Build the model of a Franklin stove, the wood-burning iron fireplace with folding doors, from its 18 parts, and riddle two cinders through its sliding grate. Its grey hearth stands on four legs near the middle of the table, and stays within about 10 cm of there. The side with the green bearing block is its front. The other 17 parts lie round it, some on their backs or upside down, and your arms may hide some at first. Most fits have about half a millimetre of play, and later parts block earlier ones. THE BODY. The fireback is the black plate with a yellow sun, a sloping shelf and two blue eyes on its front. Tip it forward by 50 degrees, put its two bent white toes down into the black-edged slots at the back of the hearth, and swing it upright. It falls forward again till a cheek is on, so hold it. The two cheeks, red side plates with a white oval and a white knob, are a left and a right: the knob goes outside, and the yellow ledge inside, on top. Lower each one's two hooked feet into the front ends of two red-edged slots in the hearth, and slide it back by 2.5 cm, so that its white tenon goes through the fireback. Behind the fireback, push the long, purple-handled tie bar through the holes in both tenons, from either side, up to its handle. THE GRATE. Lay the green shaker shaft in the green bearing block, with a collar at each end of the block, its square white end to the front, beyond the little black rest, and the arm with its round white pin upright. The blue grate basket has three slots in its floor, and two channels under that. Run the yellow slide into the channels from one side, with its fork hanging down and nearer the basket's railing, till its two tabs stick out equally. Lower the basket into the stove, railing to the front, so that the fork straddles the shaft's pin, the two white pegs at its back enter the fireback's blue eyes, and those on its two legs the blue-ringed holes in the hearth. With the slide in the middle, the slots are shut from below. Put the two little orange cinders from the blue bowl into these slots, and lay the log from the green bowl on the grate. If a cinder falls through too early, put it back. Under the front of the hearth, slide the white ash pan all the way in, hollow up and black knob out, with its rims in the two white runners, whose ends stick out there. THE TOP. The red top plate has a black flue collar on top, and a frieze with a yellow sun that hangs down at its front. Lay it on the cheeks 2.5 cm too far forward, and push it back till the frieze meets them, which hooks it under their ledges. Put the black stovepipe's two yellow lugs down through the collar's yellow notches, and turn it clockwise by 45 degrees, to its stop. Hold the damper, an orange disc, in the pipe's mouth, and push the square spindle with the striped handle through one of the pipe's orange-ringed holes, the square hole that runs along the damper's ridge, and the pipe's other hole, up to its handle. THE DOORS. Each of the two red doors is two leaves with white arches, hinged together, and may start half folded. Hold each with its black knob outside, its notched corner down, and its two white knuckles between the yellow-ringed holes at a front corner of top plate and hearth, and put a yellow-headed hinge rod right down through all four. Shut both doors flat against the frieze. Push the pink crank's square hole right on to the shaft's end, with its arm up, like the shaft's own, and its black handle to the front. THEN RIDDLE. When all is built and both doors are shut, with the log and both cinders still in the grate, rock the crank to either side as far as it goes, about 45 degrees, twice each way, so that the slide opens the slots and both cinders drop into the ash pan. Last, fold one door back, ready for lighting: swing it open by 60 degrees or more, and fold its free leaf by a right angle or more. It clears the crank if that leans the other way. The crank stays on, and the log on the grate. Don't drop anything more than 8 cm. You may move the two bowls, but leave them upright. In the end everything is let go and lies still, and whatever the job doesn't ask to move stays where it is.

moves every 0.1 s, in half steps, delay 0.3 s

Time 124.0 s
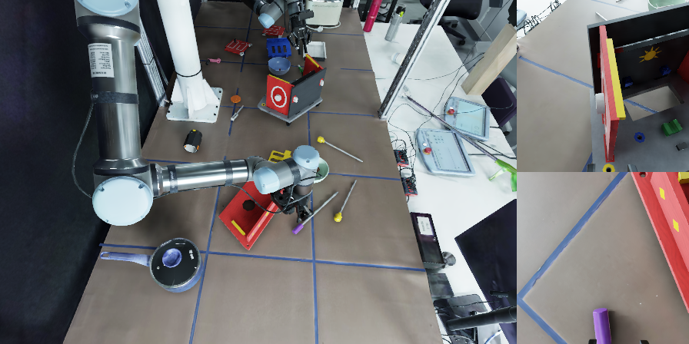C555 R534734365501599487442511581041 L556702577523582447407502463030

R515506485510490503500 L505518534527508506500
R509506489506492501500 L505520536529506506500
R507504493504496502500 L507522538529504508500
R504502496 L507524540529502508500
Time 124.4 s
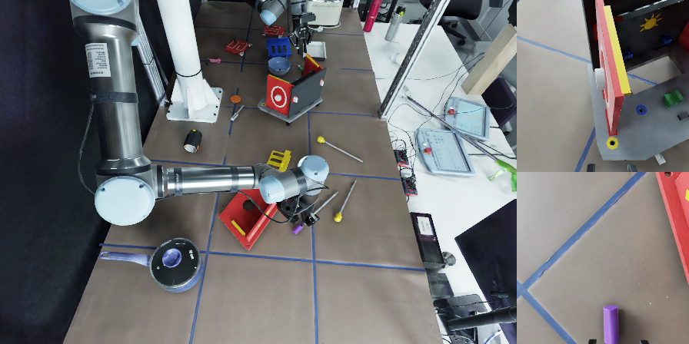C555 R538735361499600496435502576041 L556705583516590460405504469030

L507524540527502508500
L509526539523500508500
L509526539521500506500
L511528541519498506500
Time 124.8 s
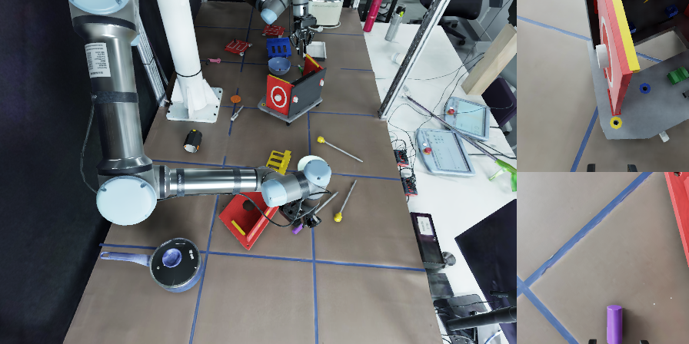C555 R538735360498600498433500574041 L557709587513595471404504472030

L511530541517498507500
L511528541515498507500
L511528541515498507500
L511528541512498505500
